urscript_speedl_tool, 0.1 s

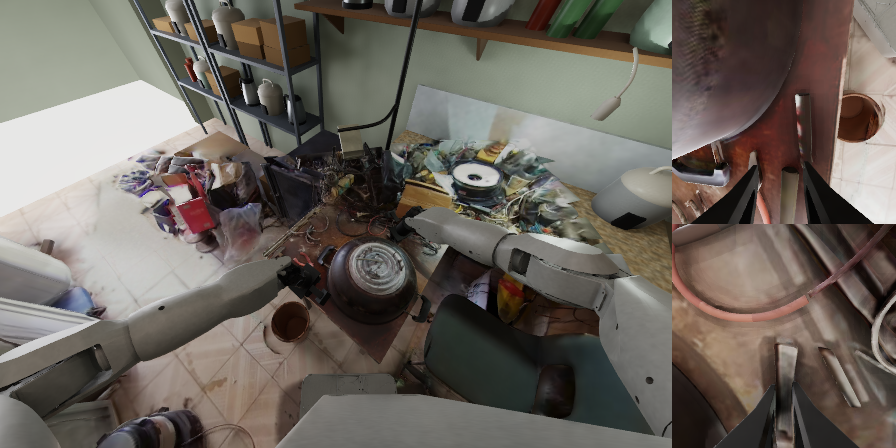R 259 830 526, -22 96 15, 85 11 51, 12. L -83 754 278, 29 94 15, -60 30 -74, 32. Base. Head 0 54. Camera 837, 0 80 59, 100 1 0

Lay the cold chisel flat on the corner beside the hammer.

speedl(in_tool([-0.004, -0.007, 0.003, 0.03, -0.01, 0.04]), a=5) # right
rq_move(255) # right
speedl(in_tool([-0.100, -0.103, -0.093, 0.52, 0.06, 0.27]), a=5) # left
rq_move(160) # left
set_base([0.000, 0.000, 0.00])
set_head([0.00, 0.00])
